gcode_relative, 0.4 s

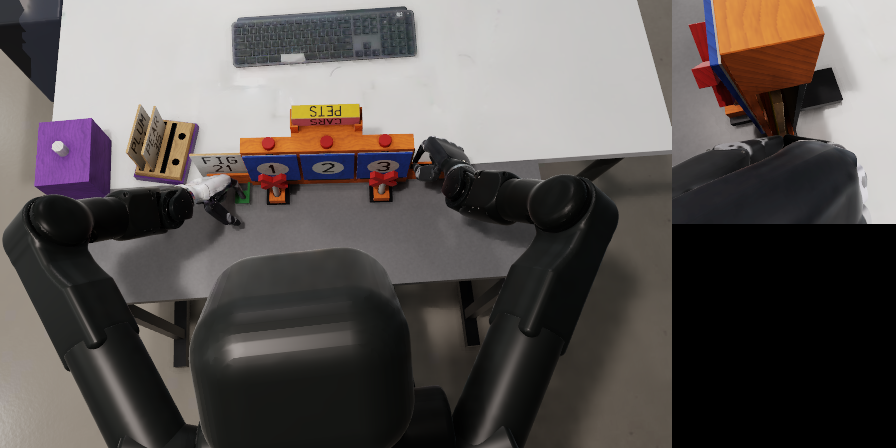R 526 -182 66, 12 61 -79, 98 -22 -2, 0, tips -21 100 163, -22 127 170, -27 102 120, -46 104 116, -64 103 111. L 447 175 33, -27 -46 -84, 96 -7 -27, 56, tips -6 81 167, -6 152 177, 7 100 122, 26 105 118, 44 108 116. Camera 55 -34 1146, 31 1 -95, -2 -100 -2

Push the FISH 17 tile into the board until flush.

T1 G91 G1 X-0.6 Y12.4 Z0.0 A-0.1 B-0.1 C0.5 S0.0
T2 G91 G1 X-1.3 Y0.4 Z0.0 A-0.1 B0.0 C-0.1 S60.0
